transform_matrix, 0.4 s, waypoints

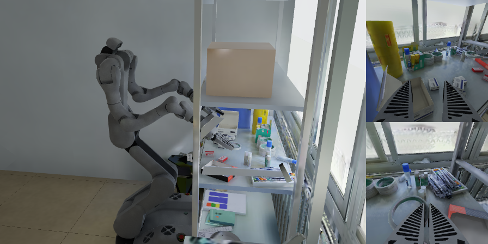R 423 -269 102, 81 -21 -55, -26 -97 -1, 8. L 359 163 137, 76 -51 -41, -56 -83 0, 78. Base. Camera 308 -1878 828, -9 94 -34, 100 9 0
right matrix: 0.533 -0.257 0.806 0.423 -0.147 -0.966 -0.212 -0.269 0.833 -0.005 -0.553 0.102; gripper: 0.008
left matrix: 0.340 -0.558 0.757 0.359 -0.231 -0.830 -0.508 0.163 0.912 -0.002 -0.411 0.137; gripper: 0.078
base: 0.000 0.000 0.000

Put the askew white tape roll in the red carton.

right matrix: 0.564 -0.349 0.749 0.353 -0.210 -0.937 -0.279 -0.361 0.799 0.000 -0.601 0.078; gripper: 0.000
left matrix: 0.340 -0.558 0.757 0.359 -0.232 -0.830 -0.507 0.163 0.911 -0.003 -0.411 0.137; gripper: 0.080
